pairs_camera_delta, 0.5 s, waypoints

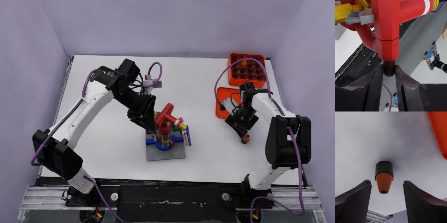R 338 88 1003, -1 48 88, 67 -64 36, 46. L -57 52 792, 65 52 55, 63 2 -77, 16. Camera 965, 0 -51 -86

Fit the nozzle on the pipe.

R: position x=+1 y=+6 z=-1 rotation rx=-1.5 ry=+0.4 rz=-0.4 grip=+1 | L: grip=-16
